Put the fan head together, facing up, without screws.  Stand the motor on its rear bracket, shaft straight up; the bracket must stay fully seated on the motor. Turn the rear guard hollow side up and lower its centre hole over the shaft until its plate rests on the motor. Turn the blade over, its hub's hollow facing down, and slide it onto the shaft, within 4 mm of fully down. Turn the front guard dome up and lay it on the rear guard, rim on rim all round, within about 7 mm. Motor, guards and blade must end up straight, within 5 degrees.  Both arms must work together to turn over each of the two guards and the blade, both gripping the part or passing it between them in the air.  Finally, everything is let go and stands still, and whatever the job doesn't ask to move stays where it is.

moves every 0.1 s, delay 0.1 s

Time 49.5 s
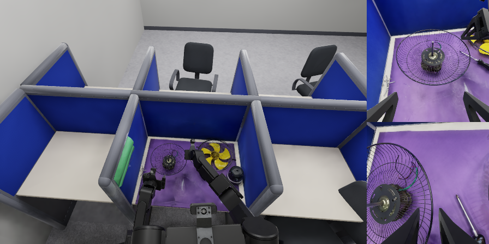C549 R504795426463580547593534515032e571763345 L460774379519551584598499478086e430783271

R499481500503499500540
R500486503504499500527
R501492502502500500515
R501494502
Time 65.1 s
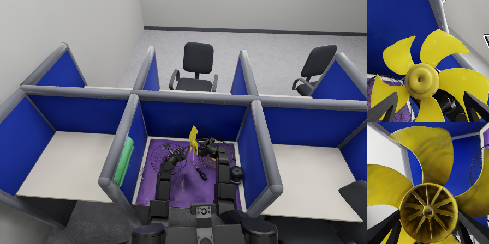C549 R516756424408494539486598484068e563776329 L505753416571487570532418452086e457784310

R492497497498498507490e509501499
R494503496498498503490 L502499500
R502502499498500505490
R501500498498499507490
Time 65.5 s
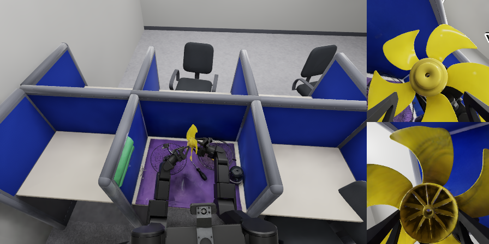C549 R513752423408485537477596482068e564776330 L504753416571488570533419452086e455784310

R498500498498499507490e505502498 Le493498502
R497500498498499506490e508502498 Le492498502
R496506497
R504509499 L496500501
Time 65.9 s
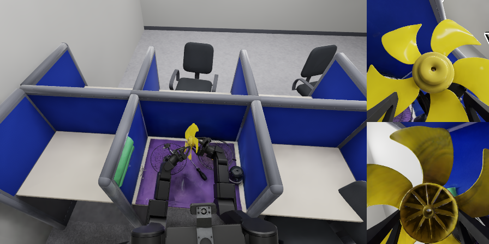C549 R512749422409477535469593481068e564776330 L505753416571488569533419452086e454783310

R504509499 L498499500
R503508499 L498499500
R502508499
R502508499
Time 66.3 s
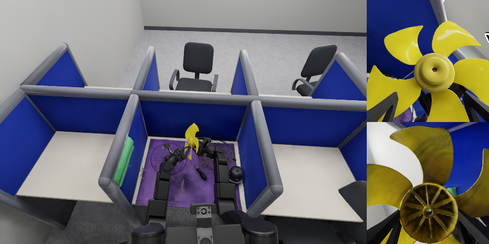C549 R512750422409477536469593481068e564776330 L505754416571488570533419452086e454783310

R502507499
R501504499
hold
hold
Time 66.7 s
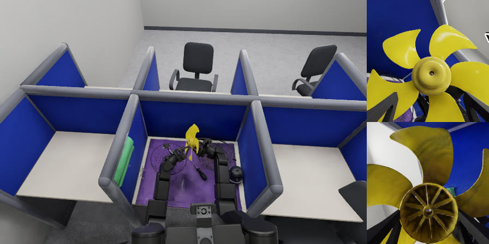C549 R513752422409478536469593480068e565777329 L505754416571488570533419452086e454783311

hold
L505497506
L509494511
L509493510500500500500
L511498508
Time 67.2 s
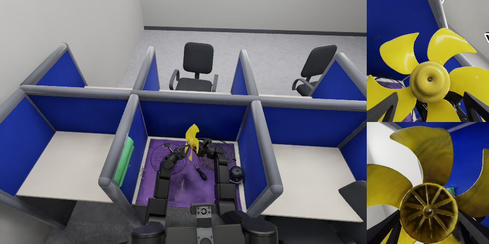C549 R512751422409478536469593480068e565777329 L505751418571487570533419451086e454782313

L514502506
L515501506
L511499504499500500500e502497507
L510500504e500497506
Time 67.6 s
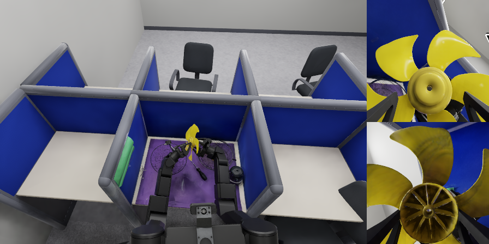C549 R513752422409478536469593479068e565777329 L508751421570488570534419452086e455781316

L511501502
L507501505
L508502505
L507502503
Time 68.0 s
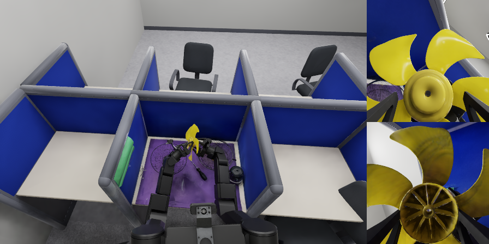C549 R513752422409478536469593479068e565777329 L510751422570488570534419453086e455780318

L506501501500500500460
L506501500500500500460e500499502
L506501499500501500460e500499502
L506500498500502500460
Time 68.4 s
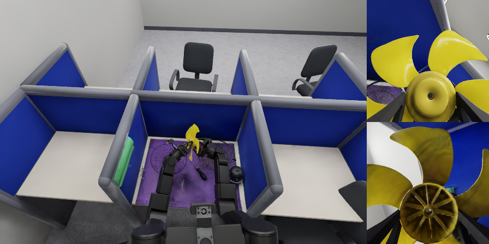C549 R513752422409478536469593480068e565777329 L510751423569488571534419453064e455780318

R498500500 L504500499500501500460
R498500499 L504501499500501500460
R498500499 L503501500
L503501500
L503500500
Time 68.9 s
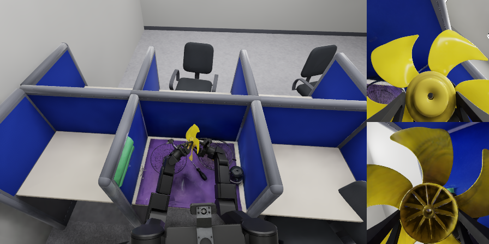C549 R513752422410478537469593480068e565777329 L511751423570489571534419453064e454779319

L502500499
L502500499
L502500499
L502500499
hold
L502500499500500500514
L501499499500500500513
L501499499500500500512
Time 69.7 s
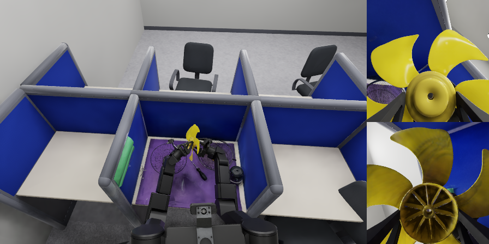C549 R513752422410478537469593479068e566777329 L512752423570489570534419453069e455779319

L497498501
L497499502
L497499501
L498499501
L498499501
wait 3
L499501500500498500494
L500501499501497500494
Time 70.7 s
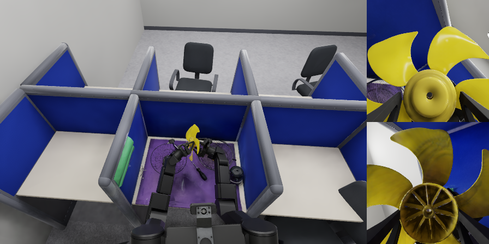C549 R513752422410478537469593480068e566777329 L512752423570489570534418453074e455779319

L501501499501498501460
L500500499501499500460
L500500499501500500460
L500500499500500500460
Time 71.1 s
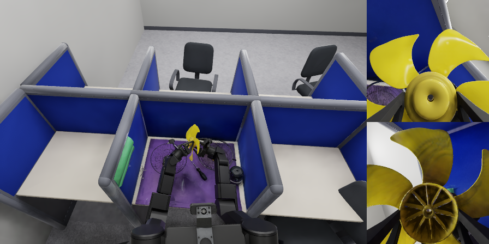C549 R513752422410478537469593480068e566777329 L512751424569489572535419453065e455779319

L500500499500500500460
hold
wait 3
R500500500500500500519
R500500500500500500519
